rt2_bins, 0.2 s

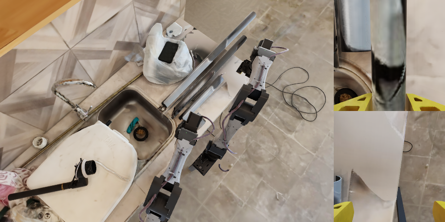R 119 -649 148, 2 -23 -97, -99 -13 1, 66. L 173 -230 86, 22 -33 -92, -97 1 -24, 25. Camera 69 30 1071, 23 -25 -94, -74 -67 0

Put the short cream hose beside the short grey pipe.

0 128 128 128 128 128 128 75 128 123 126 128 128 127 255
